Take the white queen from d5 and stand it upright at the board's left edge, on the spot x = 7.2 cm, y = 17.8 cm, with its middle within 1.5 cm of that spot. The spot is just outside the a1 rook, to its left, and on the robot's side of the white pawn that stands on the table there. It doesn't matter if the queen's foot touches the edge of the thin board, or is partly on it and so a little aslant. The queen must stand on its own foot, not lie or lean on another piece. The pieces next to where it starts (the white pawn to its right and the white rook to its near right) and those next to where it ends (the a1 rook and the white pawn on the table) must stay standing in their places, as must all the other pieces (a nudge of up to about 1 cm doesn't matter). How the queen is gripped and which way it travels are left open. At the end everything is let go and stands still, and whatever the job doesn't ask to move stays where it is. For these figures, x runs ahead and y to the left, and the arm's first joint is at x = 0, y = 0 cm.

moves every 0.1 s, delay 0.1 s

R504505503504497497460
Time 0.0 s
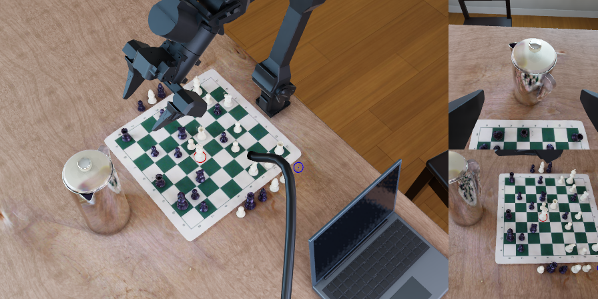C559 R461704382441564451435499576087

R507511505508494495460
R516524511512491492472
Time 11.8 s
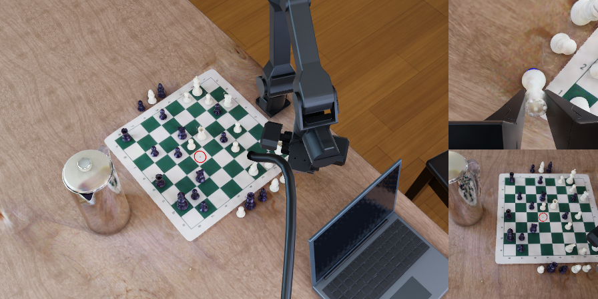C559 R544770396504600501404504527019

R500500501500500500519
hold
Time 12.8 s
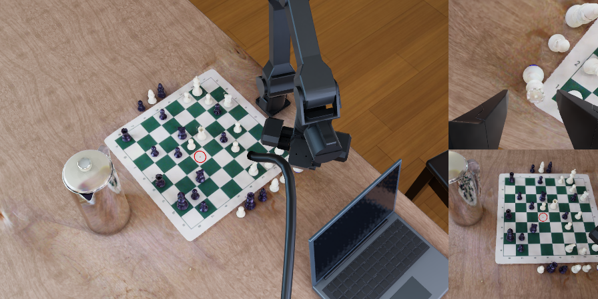C559 R544763395504600501404504527043

R500461500
R501471500
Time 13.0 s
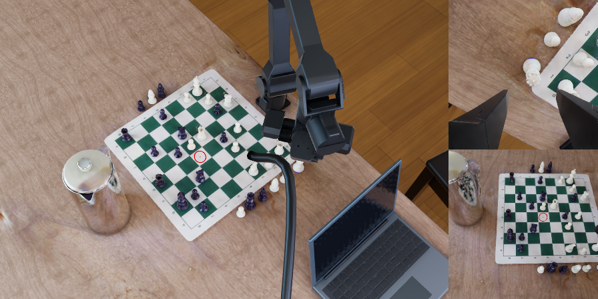C559 R544756395504600501404503527043

R501481499
R500492500
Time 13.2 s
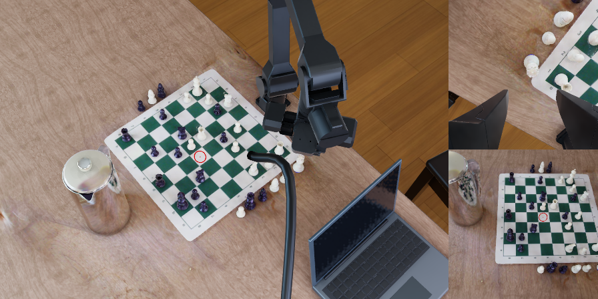C559 R544750395504600501404504527043

R500497499
hold
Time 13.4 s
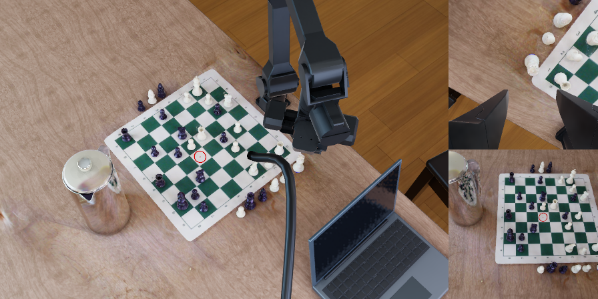C559 R544749395504600501404504527043

hold
hold
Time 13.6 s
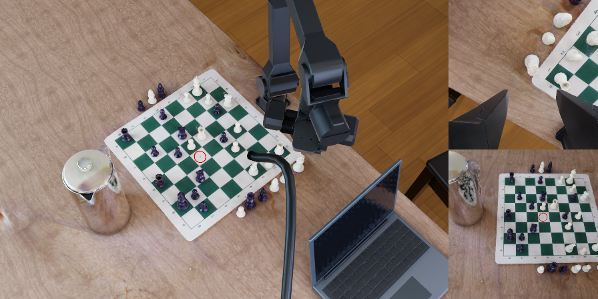C559 R544749395504600501404504527043

hold
hold
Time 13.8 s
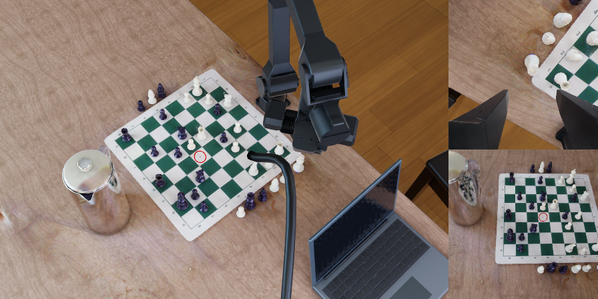C559 R544749395504600501404504527043

hold
hold
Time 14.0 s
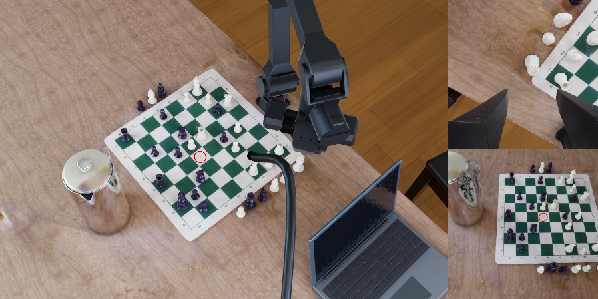C559 R544749395504600501404504527043

hold
hold
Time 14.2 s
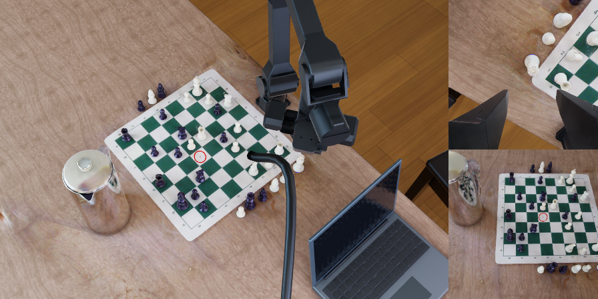C559 R544749395504600501404504527043

hold
hold
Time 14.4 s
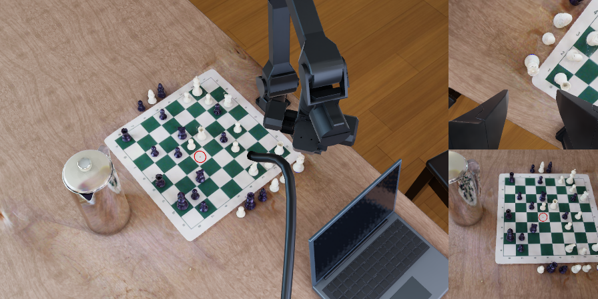C559 R544749395504600501404504527043

hold
hold
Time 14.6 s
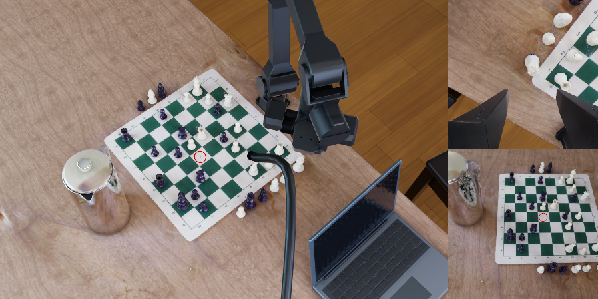C559 R544749395504600501404504527043

done
